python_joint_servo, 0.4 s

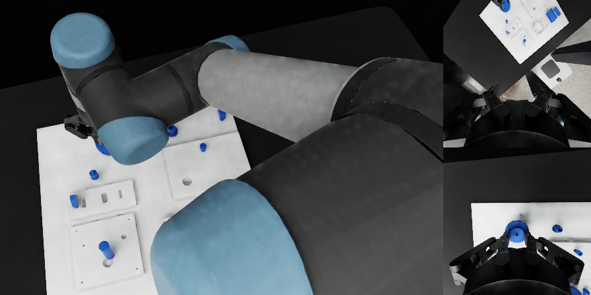R joints -164 -56 94 -138 -89 18, 625 65 59, 15 5 -99, -5 -100 -6, 31. L joints -205 -117 116 -88 -89 18, 326 249 324, 1 1 -100, -69 -73 -2, 85. Camera 149 6 757, 48 -16 -86, -30 -95 1
right.servo_j([-2.870, -0.970, 1.641, -2.405, -1.561, 0.322])
right.gripper.move(0.031)
left.servo_j([-3.580, -2.050, 2.016, -1.537, -1.556, 0.320])
left.gripper.move(0.085)

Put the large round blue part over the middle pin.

right.servo_j([-2.868, -0.935, 1.565, -2.293, -1.566, 0.323])
right.gripper.move(0.000)
